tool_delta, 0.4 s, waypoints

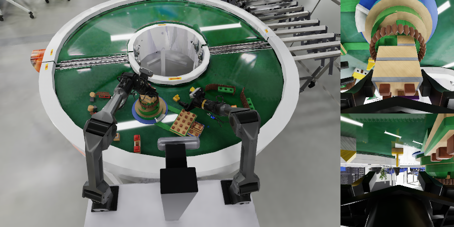R 106 848 693, -69 38 62, -67 1 -75, 85. L -108 767 664, 23 88 42, -87 0 49, 63. Camera 920, 1 82 57, 100 -1 0

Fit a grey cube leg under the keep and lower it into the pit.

R500500500500499500501 L509500516500499500459
